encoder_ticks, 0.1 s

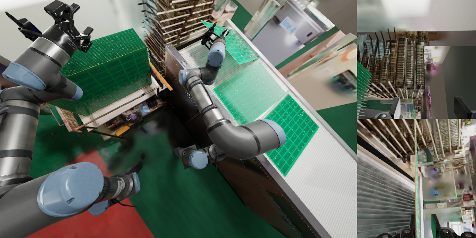R joints -94 -104 -94 -6 55 -65, 693 -641 228, 71 -63 -33, 11 -36 93, 23. L joints -86 -109 -85 14 49 -90, 742 46 333, 80 -61 -1, 0 0 100, 71. Camera 182 -100 674, 18 -23 -96, -32 -93 16
979,867,976,1983,2671,1311,23,1069,805,1078,2206,2603,1025,71

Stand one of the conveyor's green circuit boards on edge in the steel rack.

979,868,978,1980,2671,1311,0,1069,805,1078,2206,2603,1025,70
